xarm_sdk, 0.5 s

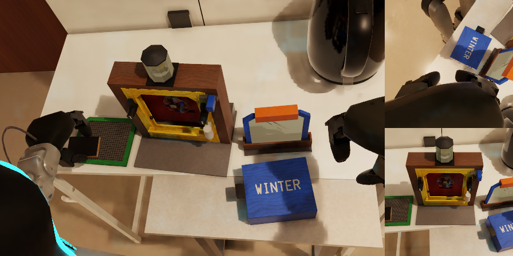R 253 -266 188, -25 26 -93, 75 67 -1, 26, tips -30 66 127, -27 99 122, -56 44 54. L 292 230 52, 14 -14 -98, 98 18 12, 40, tips 8 61 132, 5 108 135, 43 41 59. Camera 22 -196 708, 44 27 -86, 21 -96 -20
right.set_servo_cartesian([253.2, -266.5, 188.4, -179.1, -20.8, 131.4])
right.set_gripper_position(236)
right.move_thumb(-30.0, 65.7, 126.9)
right.move_index(-26.5, 99.4, 121.8)
right.move_middle(-56.1, 44.4, 54.1)
left.set_servo_cartesian([292.5, 229.7, 51.6, 173.2, 9.5, 99.3])
left.set_gripper_position(336)
left.move_thumb(7.8, 60.6, 132.1)
left.move_index(4.9, 108.4, 135.3)
left.move_middle(43.0, 41.0, 58.7)

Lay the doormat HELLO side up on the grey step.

right.set_servo_cartesian([252.9, -266.7, 187.7, -179.1, -20.8, 131.4])
right.set_gripper_position(303)
right.move_thumb(-30.0, 66.4, 126.7)
right.move_index(-26.2, 98.6, 121.5)
right.move_middle(-56.0, 44.4, 53.8)
left.set_servo_cartesian([285.8, 191.3, 101.1, 150.8, 2.9, 87.0])
left.set_gripper_position(0)
left.move_index(4.9, 108.6, 135.3)
